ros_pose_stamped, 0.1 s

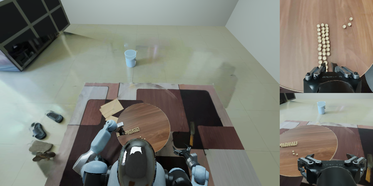R 291 -331 248, 77 22 -60, 26 -97 -3, 104. L 435 172 36, 12 -32 -94, -94 -34 0, 20. Camera -43 -9 1356, 62 3 -78, 6 -100 1
right_pose: {position: {x: 0.2914, y: -0.3306, z: 0.2475}, orientation: {x: -0.887, y: -0.109, z: -0.443, w: 0.072}}
right_gripper: {position: 0.1036}
left_pose: {position: {x: 0.4354, y: 0.1723, z: 0.0363}, orientation: {x: 0.805, y: -0.567, z: 0.143, w: 0.099}}
left_gripper: {position: 0.0197}

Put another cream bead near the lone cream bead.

left_pose: {position: {x: 0.4341, y: 0.1753, z: 0.0350}, orientation: {x: 0.808, y: -0.564, z: 0.142, w: 0.101}}
left_gripper: {position: 0.0212}
